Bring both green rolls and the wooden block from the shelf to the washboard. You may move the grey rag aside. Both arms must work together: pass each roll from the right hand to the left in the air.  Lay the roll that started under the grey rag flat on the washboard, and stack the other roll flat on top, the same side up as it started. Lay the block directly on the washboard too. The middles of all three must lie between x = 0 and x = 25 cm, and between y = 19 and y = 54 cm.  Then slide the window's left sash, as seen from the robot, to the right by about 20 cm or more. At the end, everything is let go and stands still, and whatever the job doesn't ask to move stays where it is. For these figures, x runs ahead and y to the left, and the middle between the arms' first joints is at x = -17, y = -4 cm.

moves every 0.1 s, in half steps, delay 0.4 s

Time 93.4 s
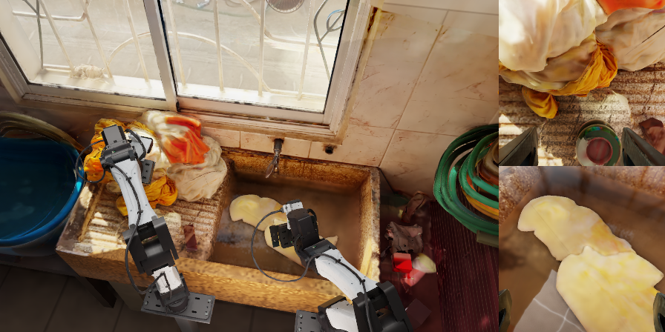C554 R532785401480566572596500527097 L418751431498584555599508491047

L530488628547464505500
L533494638545468507500
L532510643543468508500
L535518640537474507500
L540518634533478508500
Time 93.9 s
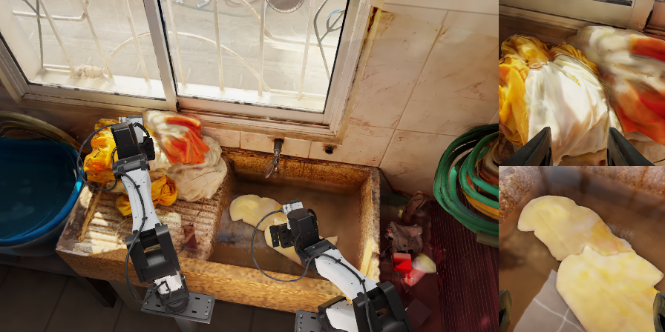C554 R532785401480566572596500527097 L419738455482547586598504519037

L540510624527486508500
L541490615526492506500
L534482584520496505500
L528486561515498502500
L519494536507498502500
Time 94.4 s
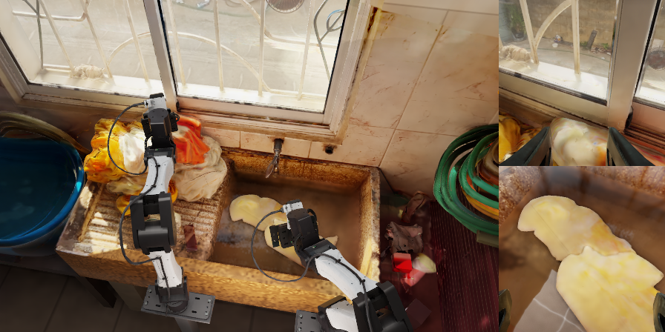C554 R532785401480566572596500527097 L428737484471515594596502530037

L515498525
L513502517
L513504517
L515506517
L515506517
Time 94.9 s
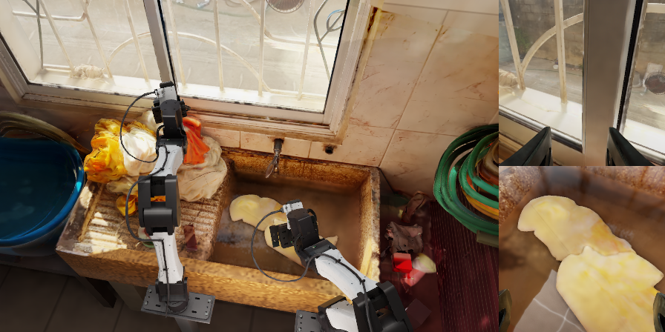C554 R532785401480566572596500527097 L431734494469505595595500531037

L512506514
L506504509
L501498504
hold
hold
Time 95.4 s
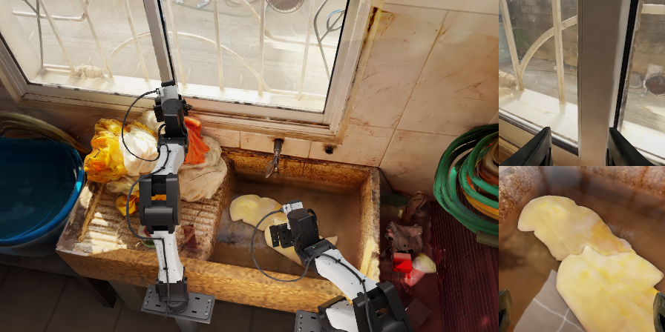C554 R532785401480566572596500527097 L433735496469505595595500531037

hold
hold
hold
L502500516
L504500532
